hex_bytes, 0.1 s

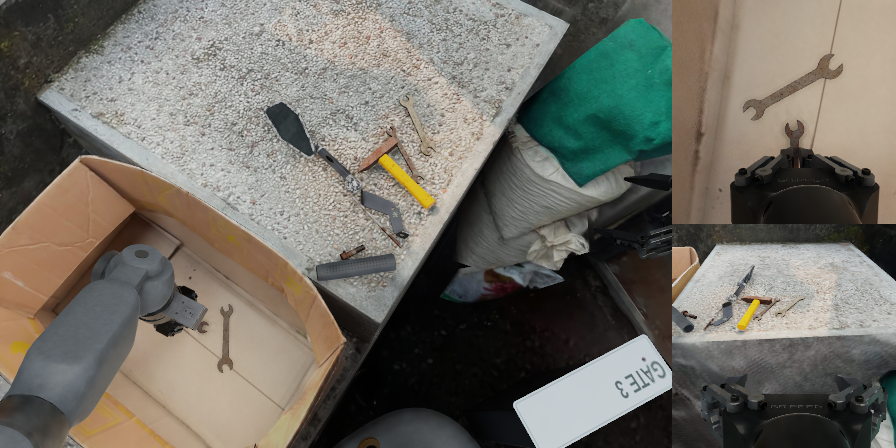R 409 644 293, -65 58 49, 61 1 80, 102. L -289 966 175, 0 100 -1, -43 -1 -90, 9. Camera 993, 0 93 37, 100 0 0

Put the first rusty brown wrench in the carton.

8008008008008008000007F77F97F48018007E9B4F
